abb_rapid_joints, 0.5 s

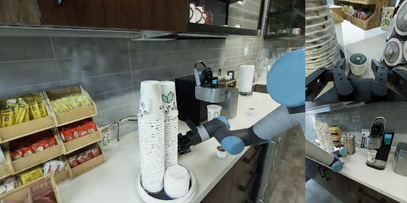R joints -203 -60 112 -150 -23 -81, 664 113 60, 41 83 -38, 90 -45 -1, 52. Camera 164 510 516, 81 -51 -31, -55 -83 -6
MoveAbsJ [-202.8,-59.8,111.6,-150.3,-22.8,-80.6], vmax, fine, tool0;
g_MoveTo 51.7;

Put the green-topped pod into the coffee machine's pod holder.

MoveAbsJ [-201.3,-57.6,110.6,-154.2,-22.1,-78.0], vmax, fine, tool0;
g_MoveTo 52.0;
